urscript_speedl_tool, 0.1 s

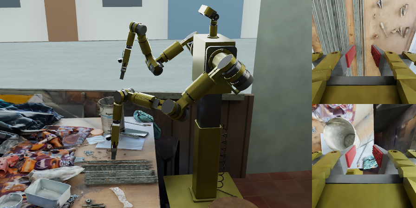R -232 586 2161, -25 97 0, -2 0 100, 40. L -233 886 1603, -12 99 1, -1 -1 100, 39. Camera 926, 0 34 94, 100 0 0

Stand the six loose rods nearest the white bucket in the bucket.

speedl(in_tool([0.000, 0.000, 0.000, 0.00, 0.00, 0.00]), a=5) # right
rq_move(128) # right
speedl(in_tool([-0.007, -0.010, 0.000, 0.00, 0.00, 0.00]), a=5) # left
rq_move(131) # left
